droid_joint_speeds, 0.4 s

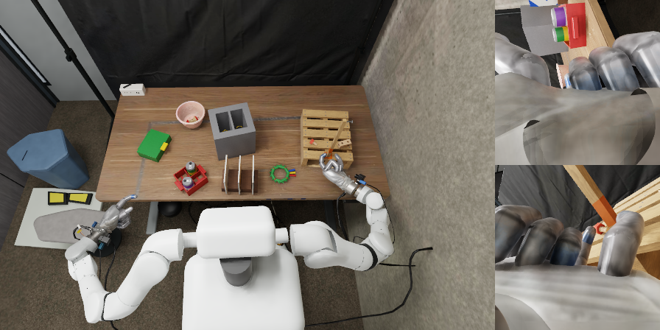R joints -72 -57 -9 -59 -141 -61 -49, 481 -441 137, 98 -10 15, -10 -99 -6, 38, tips -50 -146 219, -51 -203 220, -19 -163 137, 2 -167 131, 22 -172 125. L joints 98 37 -33 -75 -46 -11 -62, 272 461 130, 23 -97 7, 75 13 -65, 91, tips -54 115 214, -58 225 215, -11 152 136, 10 155 132, 31 158 127. Camera -188 -30 1350, 46 -1 -89, -4 -100 -1

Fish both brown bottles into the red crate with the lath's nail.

[0.36, -0.02, -0.32, 0.25, 0.18, -0.06, -0.15, 1.00, 0.013, -0.032, -0.010, 0.013, 0.027, -0.007, 0.000, 0.000, 0.000, 0.000, 0.000, 0.000, 0.000, 0.000, 0.000, 0.00, 0.00, 0.00, 0.00, 0.00, 0.00, 0.00, 0.05, 0.000, 0.000, 0.000, 0.000, 0.000, 0.000, 0.000, 0.000, 0.000, 0.000, 0.000, 0.000, 0.000, 0.000, 0.000]
